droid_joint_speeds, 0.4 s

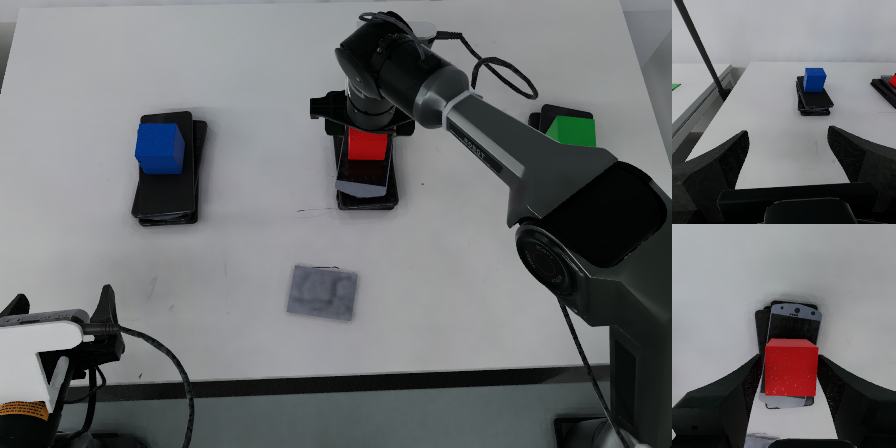R joints 36 124 -104 -11 65 40, 405 -45 78, 25 -1 -97, -3 -100 1, 64. L joints 2 -3 2 -4 27 0, 166 302 108, 91 6 -41, 8 -100 3, 94. Camera -13 11 728, 40 -2 -92, -2 -100 1

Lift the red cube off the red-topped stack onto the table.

[0.01, -0.01, 0.02, -0.02, -0.02, 0.02, 0.50, 0.00, 0.00, 0.00, 0.00, 0.00, 0.00, 0.00]
